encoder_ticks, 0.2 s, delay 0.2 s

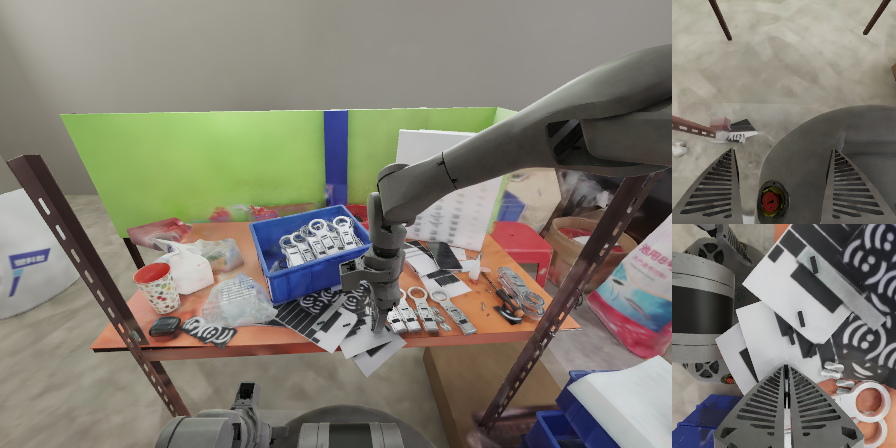R joints 35 -19 -128 -94 59 -47 36, 342 -74 15, 1 0 -100, 100 9 1, 4. L joints 95 -1 1 -114 1 65 0, 215 224 -228, 41 0 -91, 0 -100 0, 119. Base. Camera -121 24 587, 86 1 -50, 0 -100 -1
2449,1834,586,978,2719,1519,2460,4,3128,2040,2054,746,2057,2789,2050,119,0,0,2048

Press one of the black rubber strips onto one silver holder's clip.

2482,1824,587,955,2723,1512,2477,0,3128,2040,2054,746,2057,2789,2050,119,0,0,2048
